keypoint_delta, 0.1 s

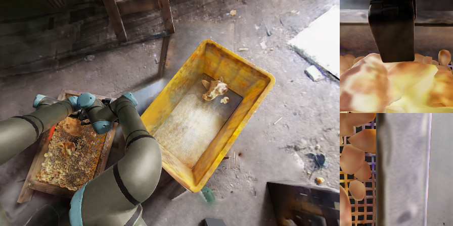R -396 946 203, 7 99 -10, 98 -9 -20, 60. L -505 941 224, 70 70 -14, -21 1 -98, 31. Camera 967, -6 96 26, 100 6 0

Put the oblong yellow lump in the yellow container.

R498500500504500499496501501 L500500500501500504499500496
